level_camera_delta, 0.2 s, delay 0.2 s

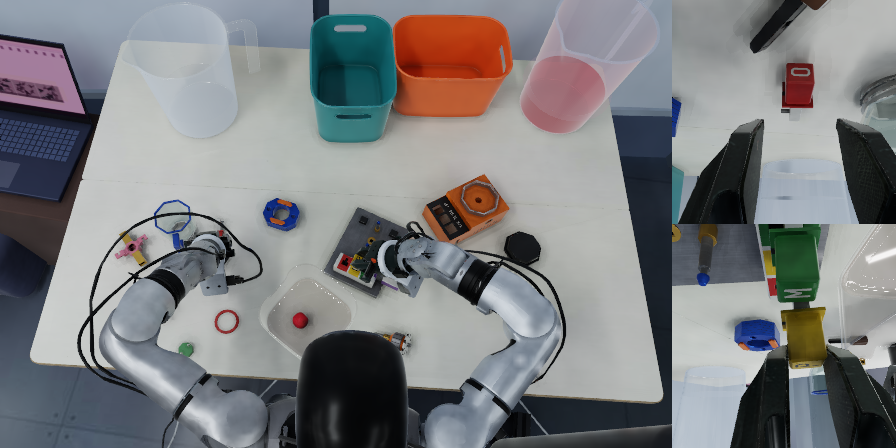R 53 886 325, -57 78 27, -45 -2 -89, 17. L -223 937 382, -7 82 56, -99 0 -12, 36. Camera 990, 1 91 41, 100 -1 0

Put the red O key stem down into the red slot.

R501502502501499499484 L500500500500500500501
